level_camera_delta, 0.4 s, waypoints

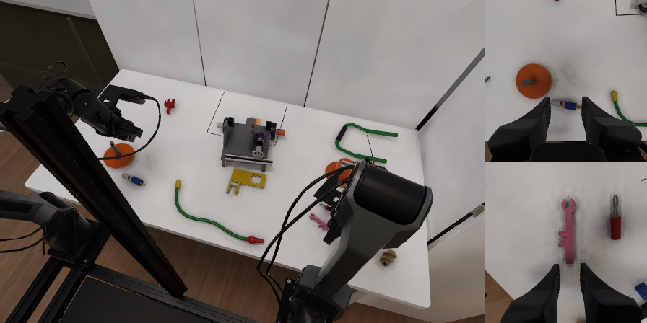R 258 770 312, -2 100 -2, 68 2 73, 26. L -326 627 530, 10 94 32, 95 0 -31, 39. Camera 799, 0 82 57, 100 0 0

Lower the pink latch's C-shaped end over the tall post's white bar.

R499516500501500499499 L500500500500500500499
